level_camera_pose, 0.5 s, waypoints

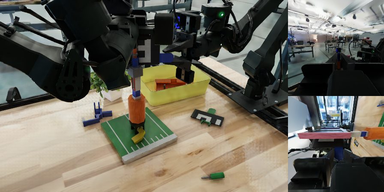R 57 209 490, -79 0 -61, 1 100 -2, 24. L -25 105 472, 15 -14 98, 99 -2 -16, 8. Camera 452, 0 55 83, 100 0 0
R514552372421500439501600498024 L494526368515486598599498484008

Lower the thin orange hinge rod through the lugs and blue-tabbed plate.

R513552377440499420501600498000 L494526368516486598599498484000
